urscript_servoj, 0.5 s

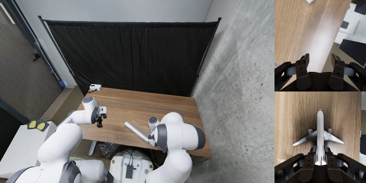R joints 8 10 -7 -156 -45 159 89, 375 -256 31, 0 -27 -96, -100 -1 0, 16. L joints 8 -30 -3 -157 -7 128 36, 361 271 239, 2 -6 -100, -95 -31 0, 50. Camera -90 -57 1151, 69 4 -72, 9 -100 3
servoj([0.1424, 0.1698, -0.1296, -2.7159, -0.7899, 2.7776, 1.5514]) # right
rq_move(208) # right
servoj([0.1394, -0.5198, -0.0586, -2.7400, -0.1201, 2.2298, 0.6368]) # left
rq_move(104) # left

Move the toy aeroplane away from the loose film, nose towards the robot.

servoj([0.1119, 0.0446, -0.1042, -2.7142, -0.5952, 2.6380, 1.4722]) # right
rq_move(255) # right
